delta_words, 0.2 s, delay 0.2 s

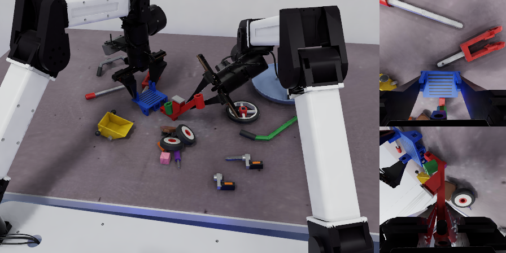R 0 471 615, -84 48 -25, 54 66 -52, 14. L -131 507 728, 0 100 1, 68 0 73, 66. Camera 550, -1 66 75, 100 1 0

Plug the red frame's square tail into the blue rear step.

R left 4 up 2 away 2 tipaway 1 tipleft 1 close 14 L right 0 tipaway 0 close 14
